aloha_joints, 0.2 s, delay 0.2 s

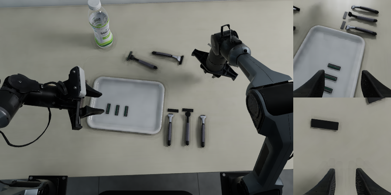R joints 11 119 -79 -4 53 51, 398 -246 46, 8 -7 -99, -61 -79 1, 27. L joints -2 84 -44 -56 62 107, 241 127 176, 10 -73 -67, -99 -16 3, 48. Camera -6 -13 863, 36 0 -93, -2 -100 -1
[-0.038, 1.458, -0.770, -0.976, 1.086, 1.871, 0.48, 0.183, 2.079, -1.384, -0.078, 0.928, 0.887, 0.27]

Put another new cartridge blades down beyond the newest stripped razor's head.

[-0.030, 1.451, -0.767, -0.979, 1.102, 1.860, 0.49, 0.167, 2.242, -1.699, -0.166, 1.026, 1.052, 0.28]
